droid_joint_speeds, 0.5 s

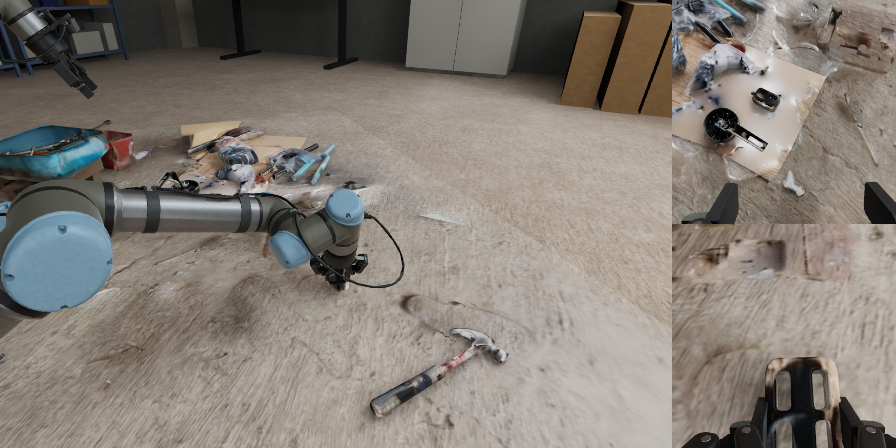R joints -78 -150 -48 -58 113 -57, 882 -154 45, 14 45 -88, 95 -32 -1, 51. L joints -45 -53 -110 -85 72 41, 375 378 436, 50 2 -87, 0 -100 -2, 87. Camera 561 -932 688, 33 80 -50, 93 -38 0

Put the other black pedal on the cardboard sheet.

[0.30, -0.06, 0.09, 0.07, -0.13, 0.36, 0.88, 0.00, 0.00, 0.00, 0.00, 0.00, 0.00, 0.00]
